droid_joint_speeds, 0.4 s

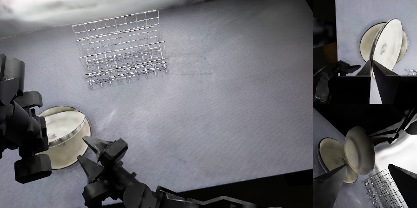R joints 58 121 43 80 21 -59, 316 133 109, 80 60 3, 29 -43 85, 79. L joints -6 111 105 -89 0 -99, 341 212 151, -8 0 -100, 100 5 -8, 2. Camera 150 -4 757, 34 -8 -94, -24 -97 0

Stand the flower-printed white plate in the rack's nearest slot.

[-0.03, 0.08, 0.18, -0.09, -0.02, -0.04, 0.08, 0.00, 0.00, 0.00, 0.00, 0.00, 0.00, 1.00]
